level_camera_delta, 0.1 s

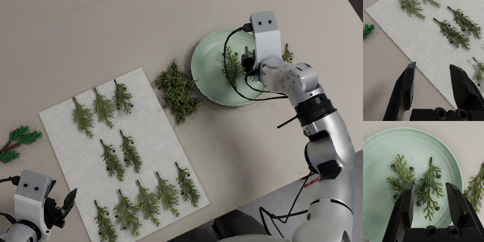R 162 859 413, -11 78 61, 98 0 18, 38. L -235 838 116, 26 67 69, 94 -1 -34, 41. Camera 926, 0 96 29, 100 0 0

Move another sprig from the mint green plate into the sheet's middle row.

R502516502500502500501 L500500500500500500501
